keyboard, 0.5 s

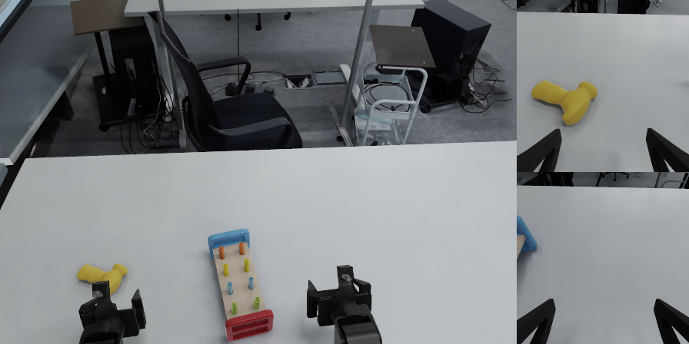R 167 798 415, -13 43 89, 99 1 14, 88. L -297 815 390, -12 43 90, 99 -1 13, 75. Camera 910, 1 73 69, 100 -1 0

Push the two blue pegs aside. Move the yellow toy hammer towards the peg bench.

R> a53 r12 w2 k12 q14 l3 x1 L> a29 f6 w26 k8 q17 l6
